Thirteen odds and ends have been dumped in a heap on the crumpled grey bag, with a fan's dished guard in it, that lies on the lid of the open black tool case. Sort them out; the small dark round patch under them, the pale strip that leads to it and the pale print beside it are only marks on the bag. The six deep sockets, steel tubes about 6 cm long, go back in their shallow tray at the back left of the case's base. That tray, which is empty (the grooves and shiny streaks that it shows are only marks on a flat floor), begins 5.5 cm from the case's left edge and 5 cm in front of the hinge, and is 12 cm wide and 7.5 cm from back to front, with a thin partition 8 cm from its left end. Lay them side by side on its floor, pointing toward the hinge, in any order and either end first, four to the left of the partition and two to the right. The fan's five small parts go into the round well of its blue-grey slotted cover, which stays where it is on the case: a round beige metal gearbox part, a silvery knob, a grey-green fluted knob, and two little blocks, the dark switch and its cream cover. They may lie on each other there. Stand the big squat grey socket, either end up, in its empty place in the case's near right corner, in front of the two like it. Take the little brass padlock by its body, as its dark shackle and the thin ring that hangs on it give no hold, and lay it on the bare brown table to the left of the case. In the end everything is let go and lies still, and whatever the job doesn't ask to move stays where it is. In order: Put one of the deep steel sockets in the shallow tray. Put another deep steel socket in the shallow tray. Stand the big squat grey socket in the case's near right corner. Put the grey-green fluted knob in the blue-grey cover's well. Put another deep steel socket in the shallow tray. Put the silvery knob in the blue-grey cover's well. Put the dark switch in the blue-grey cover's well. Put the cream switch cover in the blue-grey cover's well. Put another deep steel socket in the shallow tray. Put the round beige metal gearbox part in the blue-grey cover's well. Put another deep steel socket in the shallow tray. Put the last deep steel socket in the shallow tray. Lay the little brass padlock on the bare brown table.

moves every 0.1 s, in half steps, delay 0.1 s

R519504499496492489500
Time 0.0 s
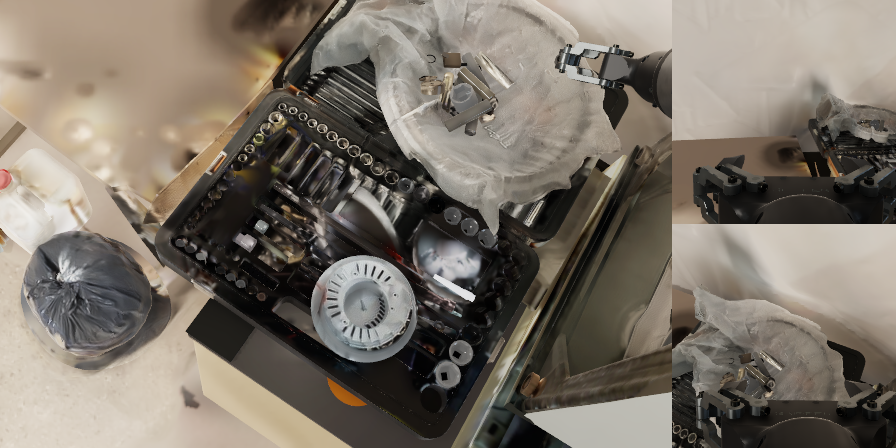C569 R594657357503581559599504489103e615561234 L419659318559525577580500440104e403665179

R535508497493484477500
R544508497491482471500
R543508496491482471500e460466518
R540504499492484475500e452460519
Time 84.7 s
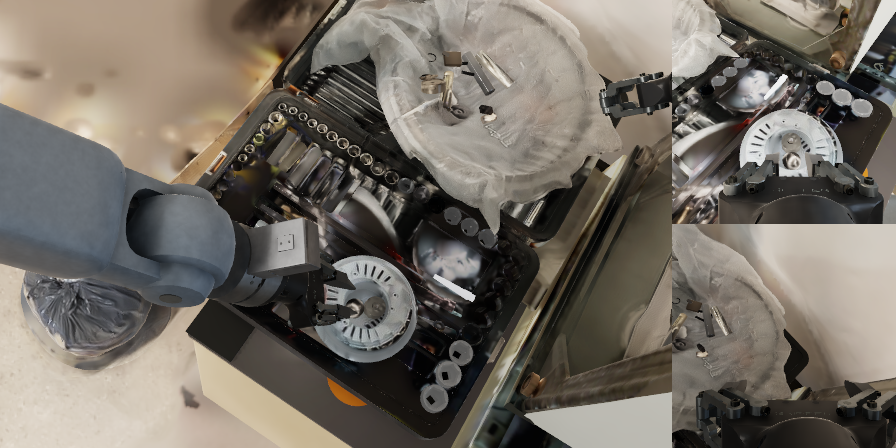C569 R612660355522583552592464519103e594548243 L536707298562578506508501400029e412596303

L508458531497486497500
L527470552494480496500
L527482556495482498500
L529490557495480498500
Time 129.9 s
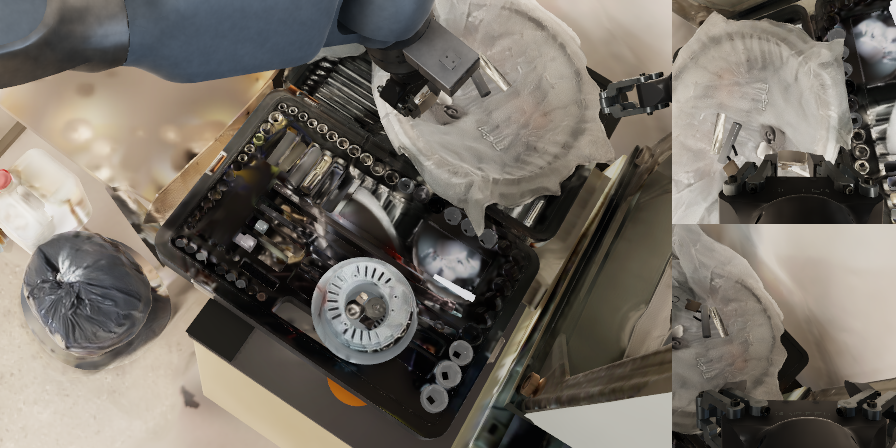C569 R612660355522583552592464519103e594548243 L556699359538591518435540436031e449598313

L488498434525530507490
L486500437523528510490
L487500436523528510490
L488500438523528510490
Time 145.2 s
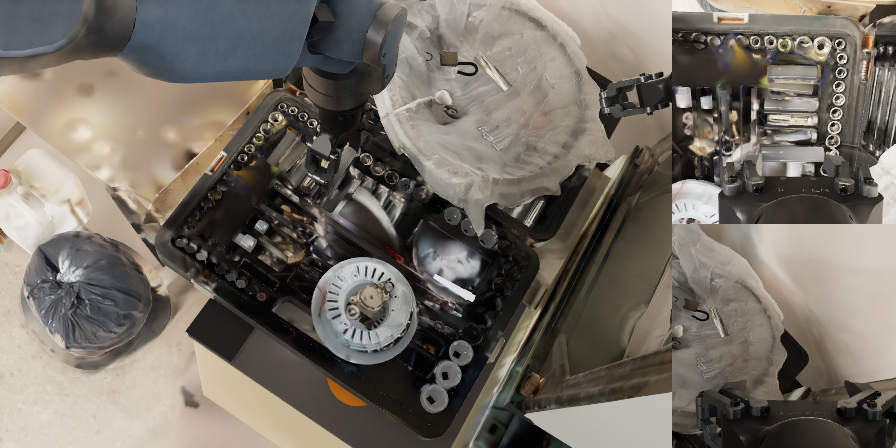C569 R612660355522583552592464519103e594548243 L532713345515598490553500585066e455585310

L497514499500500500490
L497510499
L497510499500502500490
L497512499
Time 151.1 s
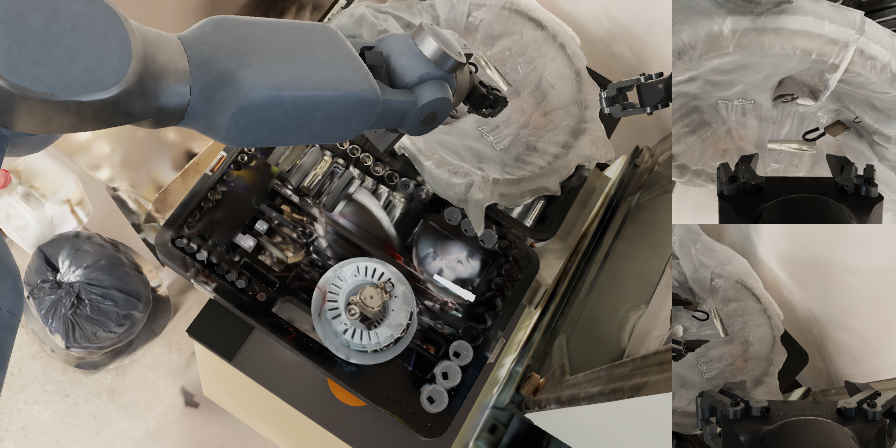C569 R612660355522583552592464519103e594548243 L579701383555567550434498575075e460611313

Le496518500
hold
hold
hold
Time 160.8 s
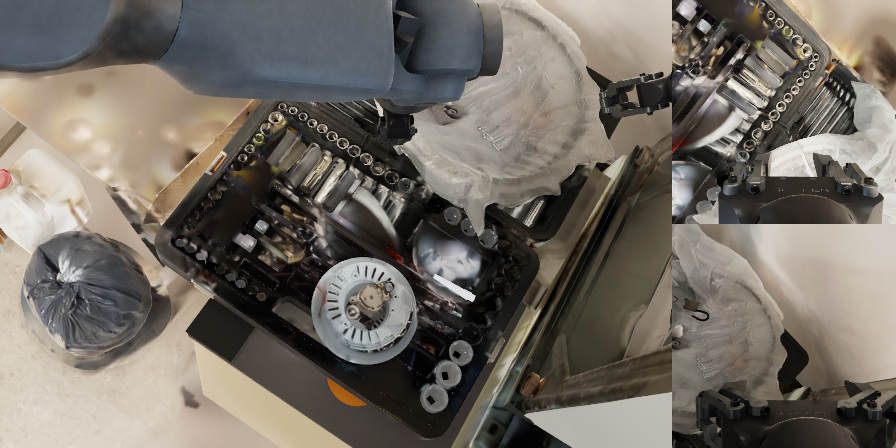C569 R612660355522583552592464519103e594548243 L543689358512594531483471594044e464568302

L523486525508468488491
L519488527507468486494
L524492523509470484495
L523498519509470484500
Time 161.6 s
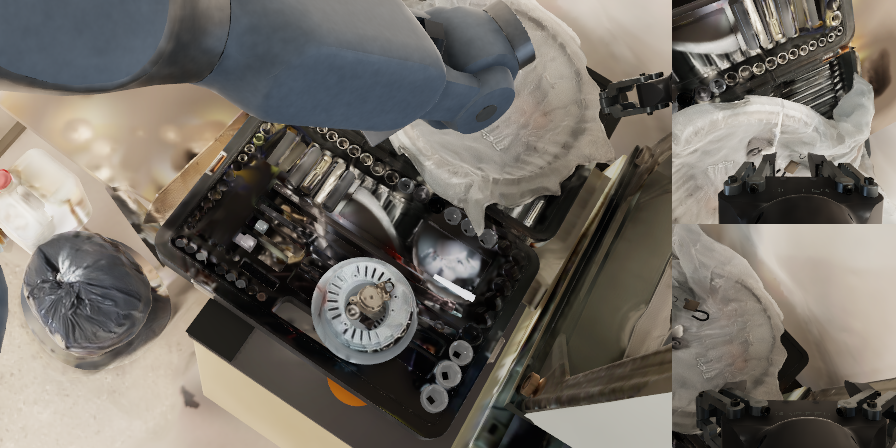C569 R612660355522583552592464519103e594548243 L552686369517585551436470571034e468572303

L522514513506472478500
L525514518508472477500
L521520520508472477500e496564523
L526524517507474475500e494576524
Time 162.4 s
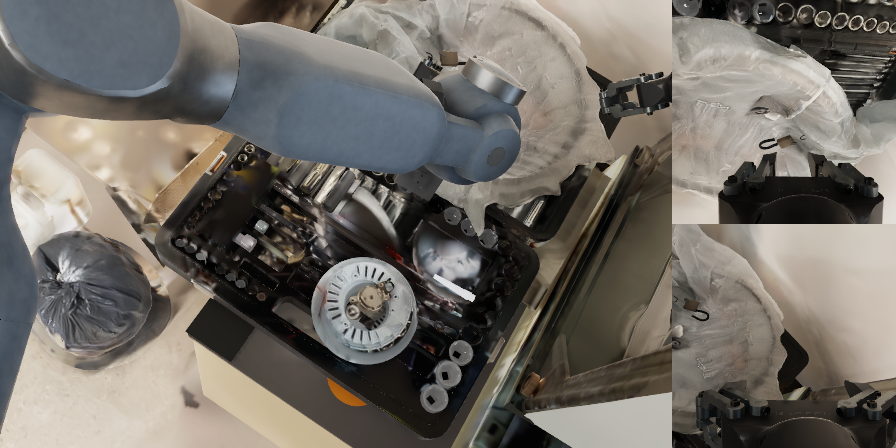C569 R612660355522583552592464519103e594548243 L562693376521571567409490539034e469594310

L512530513500484485500
L507520517503492492500
L507514519503494492500
L504520516501494493500e496546501
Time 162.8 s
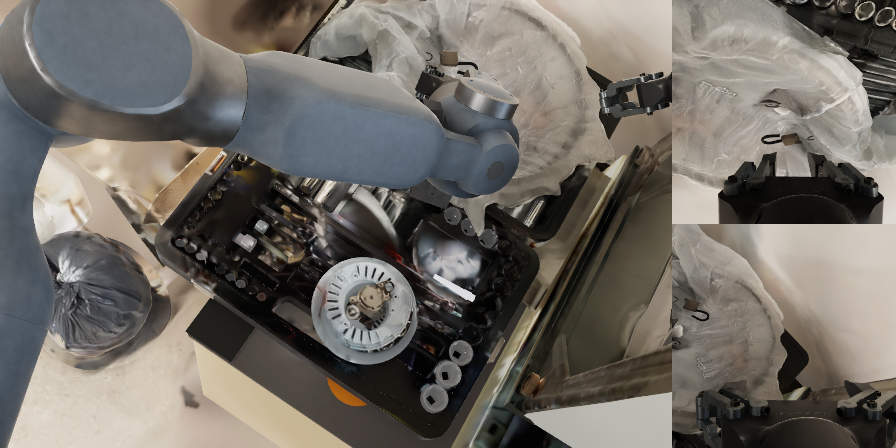C569 R612660355522583552592464519103e594548243 L564697380522567571405499530034e470604311

L504516516500494496500e494546502
L502520510499494496500
L500510511500496496500
L503510507500496496500
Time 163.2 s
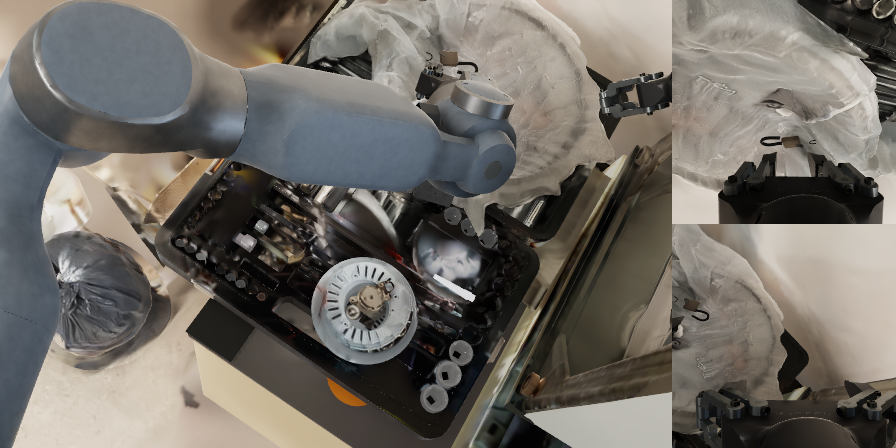C569 R612660355522583552592464519103e594548243 L565700383521566572404503526034e470612311

L502510510
L504510509501498497500e497528499
L503508507501498497500e496528500
L496510501
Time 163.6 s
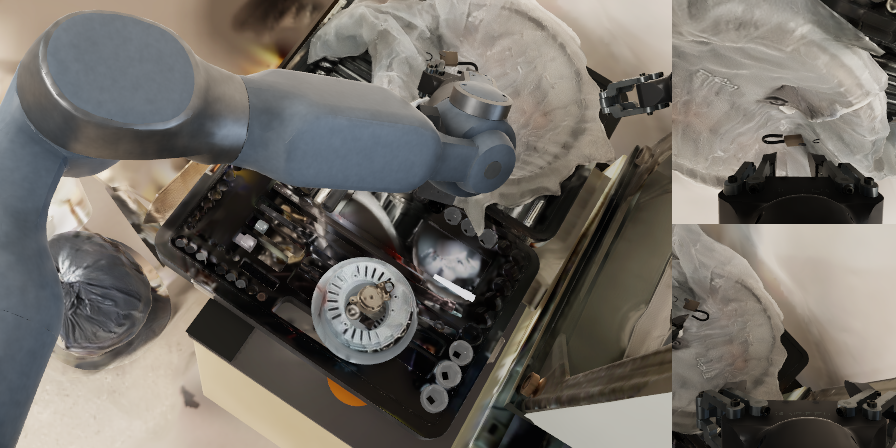C569 R612660355522583552592464519103e594548243 L567702384522565573403505525034e470614311

L496504501
hold
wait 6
L503512518
L506520530
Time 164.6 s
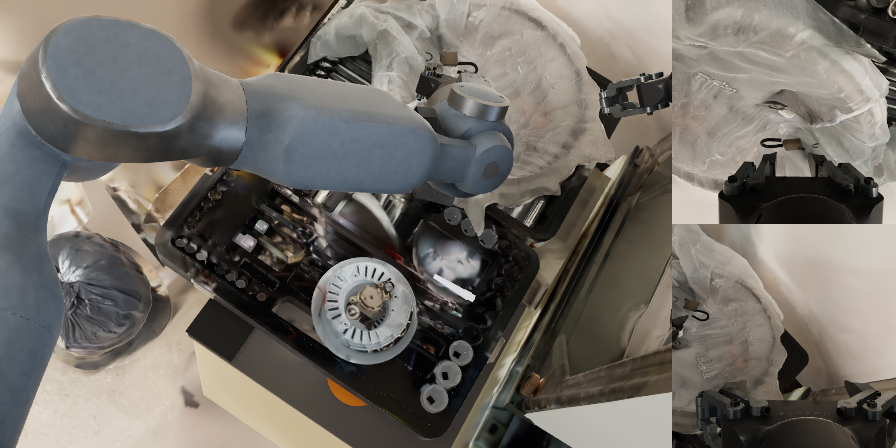C569 R612660355522583552592464519103e594548243 L566703385522565573403505524034e471616311

L504518526
L502516521
L505516517
L504518516
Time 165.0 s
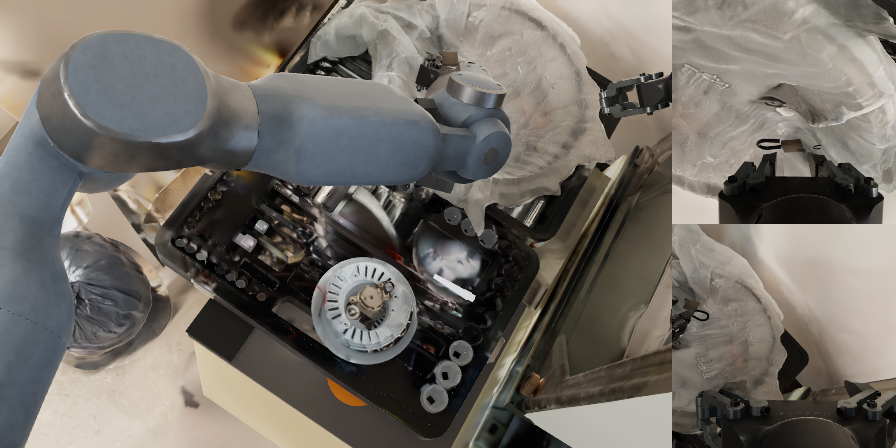C569 R612660355522583552592464519103e594548243 L567706391521565573403505524034e473619310

L505514513
L504510511
L504508509
L503508507
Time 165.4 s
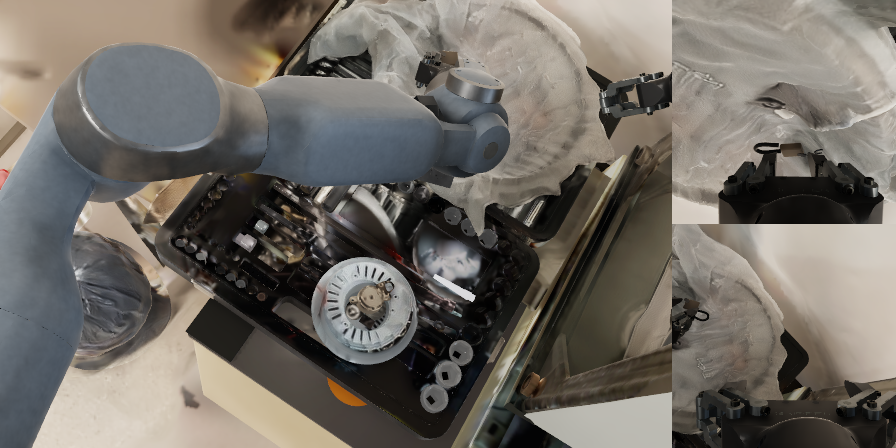C569 R612660355522583552592464519103e594548243 L568708393521565573403505524034e475621309

L503510507
L505510507
L503506503
L503502501500500500476
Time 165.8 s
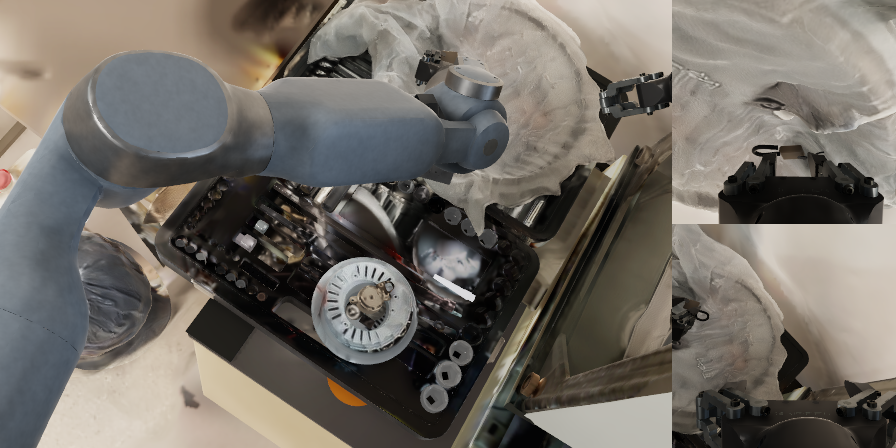C569 R612660355522583552592464519103e594548243 L568710394521565573403505524034e476622309

L504502499500500500476
L503502497500500500483
L501502497499500498484
L501502497500500500484
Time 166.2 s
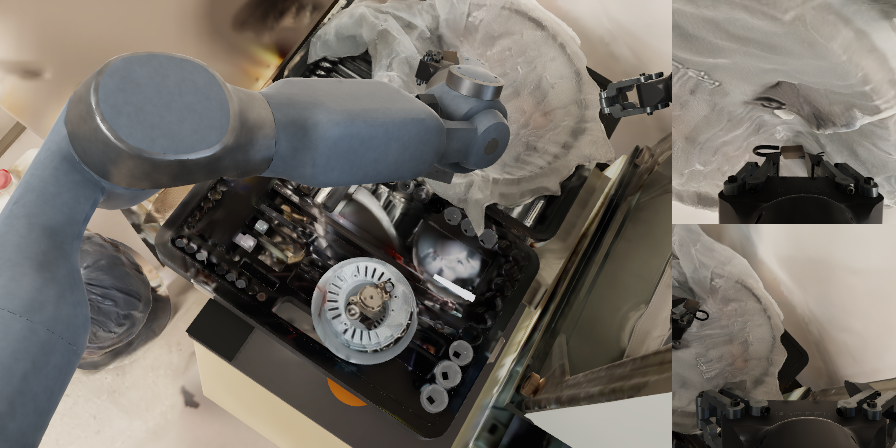C569 R612660355522583552592464519103e594548243 L568710395521565573403505524028e477622309

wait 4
L500494500
L500486500
L500472500500502500490
L501458504500504500490
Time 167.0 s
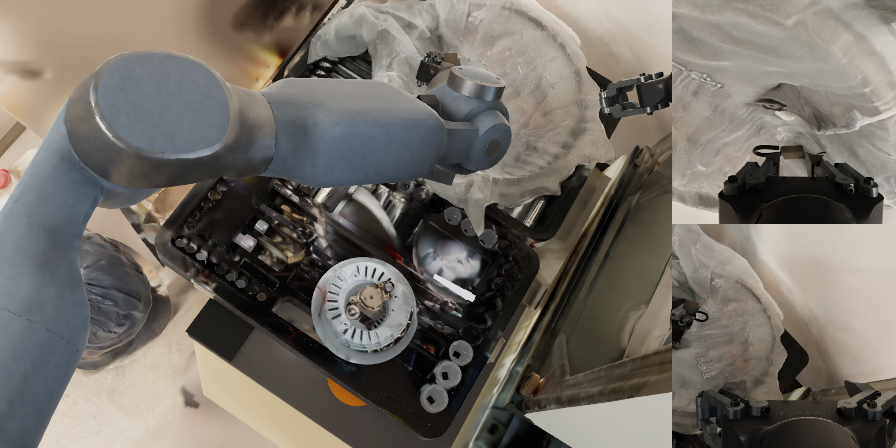C569 R612660355522583552592464519103e594548243 L568709394521565573403504524028e475620309

L485432506498508501490
L470412506497512503490
L444412512495518504490
L434426507493524505490
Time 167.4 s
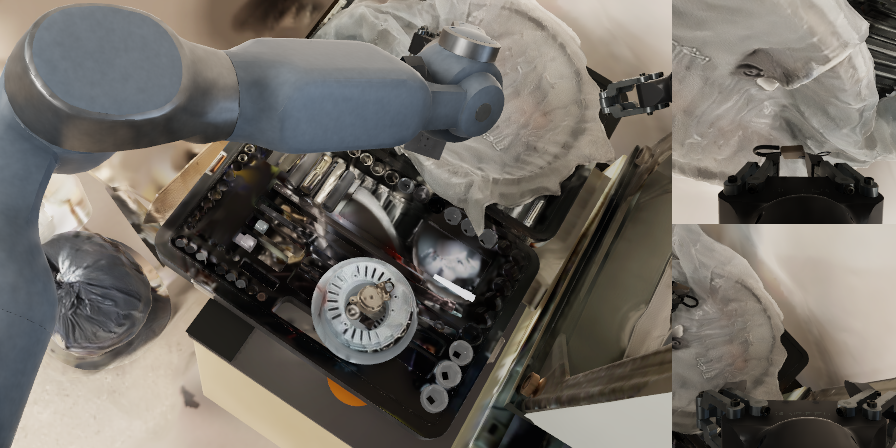C569 R612660355522583552592464519103e594548243 L561695395526569568406503533028e464611312

L428450507496522506490
L438462506498520505490
L441474502495520504490
L435476509495520504490e423478492
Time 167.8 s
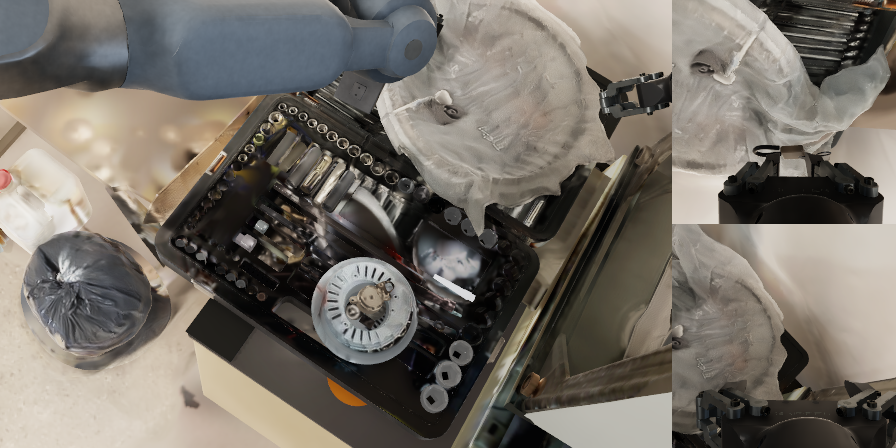C569 R612660355522583552592464519103e594548243 L547689396532573560412501547028e446602313

L433480510497522503490
L434484507497522503490
L432486508497522503490
L433488510499522503490
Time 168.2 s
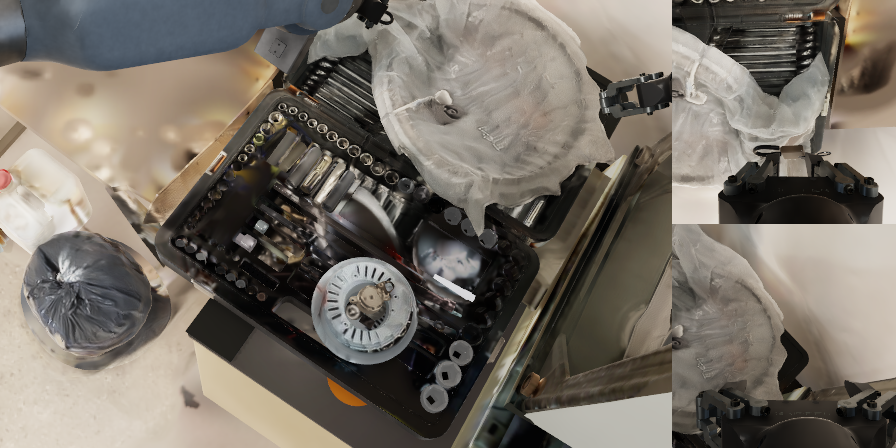C569 R612660355522583552592464519103e594548243 L533687398540576552421500561028e432598310

L429492511499522503490
L458494508498512501490e478472489
L455492512500510500490e483470490
L446488511501522502490
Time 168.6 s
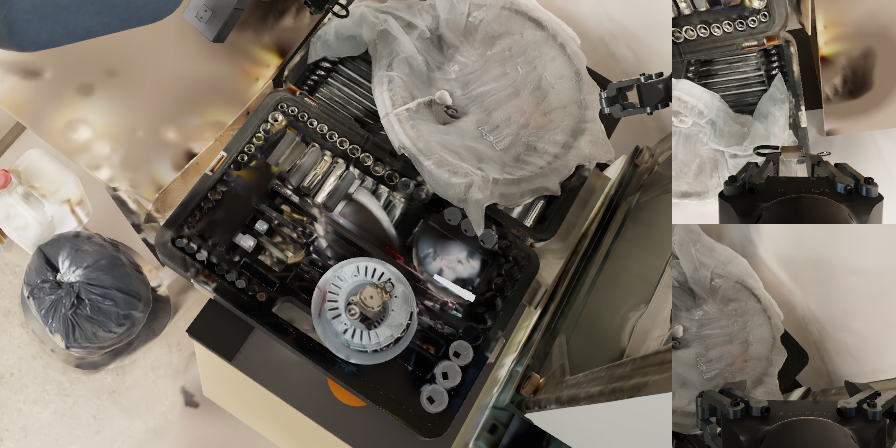C569 R612660355522583552592464519103e594548243 L523687398544577546428500569028e424595308

L423492518501522502490
L452492515500510500490
L458502513500510500490
L452514509500518500490e489492494
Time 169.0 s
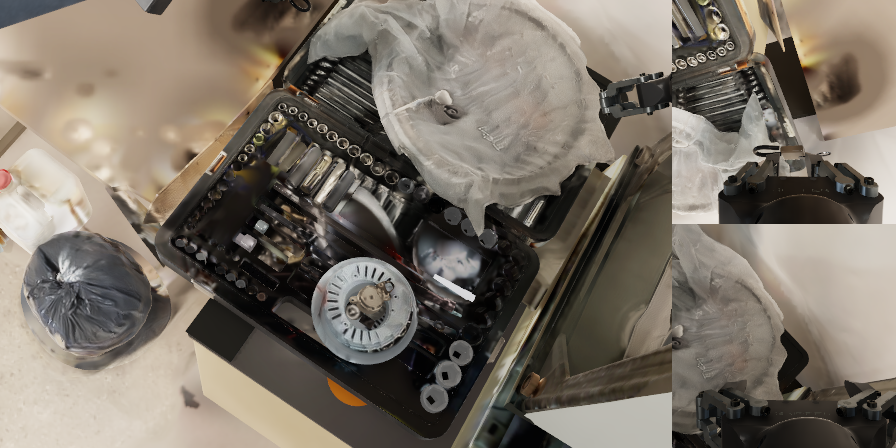C569 R612660355522583552592464519103e594548243 L513688399551578537440501580028e418592305

L436518517500514500490e489494494
L448528514503512501490
L460540514504512499490
L460554507500510500490
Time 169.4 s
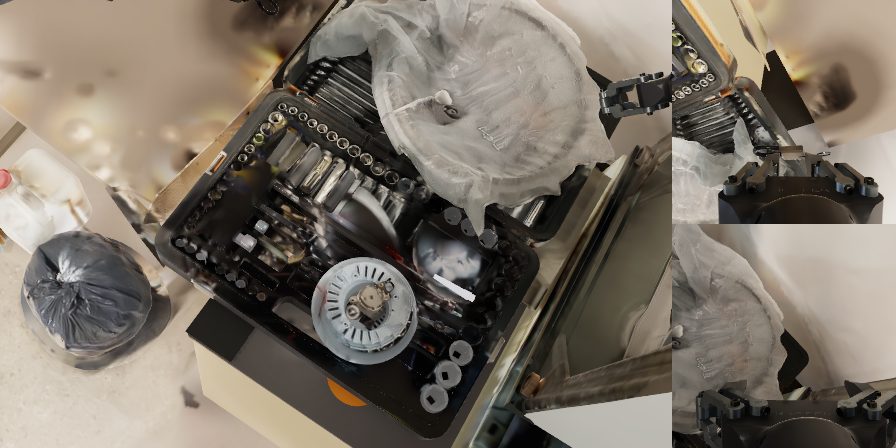C569 R612660355522583552592464519103e594548243 L503693401554578533448500585028e417593305

L458558508500508500490
L466556512502508499490
L464564508500508500490
L479536506
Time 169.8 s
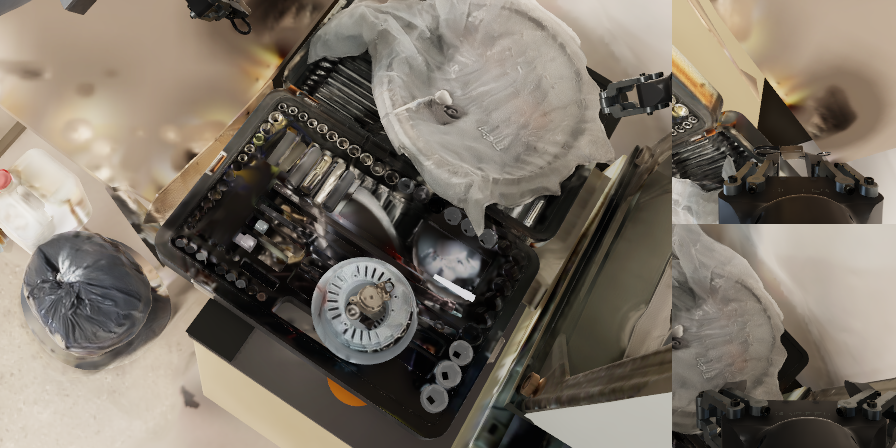C569 R612660355522583552592464519103e594548243 L495708401557577528455501589028e418601306

L478534509502504499490
L478544509503508497490
L465568505500508500490
L475540508
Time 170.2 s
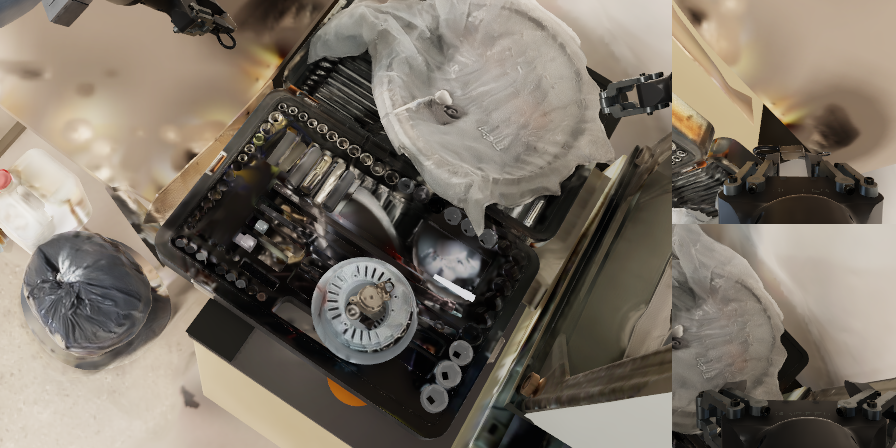C569 R612660355522583552592464519103e594548243 L491716401559577526459501591028e419607307

L480534510502504499490
L480546510504508499490
L470564506501508502490
L479538506
